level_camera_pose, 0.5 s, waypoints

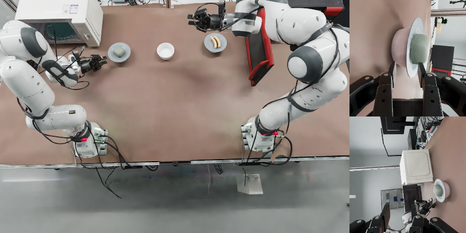R 74 850 792, -94 18 28, 17 98 -6, 35. L -476 1130 733, 74 36 56, 28 -93 23, 36. Camera 1202, -1 96 29, 100 1 0
R518712448406518528517598494035 L381783433574536556528407523036

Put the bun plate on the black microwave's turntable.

R517711450406517529516599495036 L381782435573534558527406522036
